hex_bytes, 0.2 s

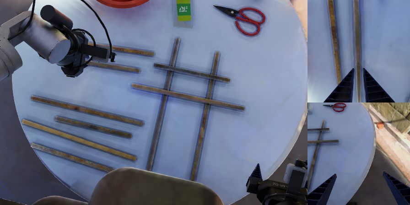R 316 1012 42, 15 71 69, 98 0 -21, 103. L -195 1101 361, 25 96 10, -16 14 -98, 21. Camera 1143, 0 98 21, 100 0 0

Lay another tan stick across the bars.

80080080080080080000A7F87F783D800800800CAF
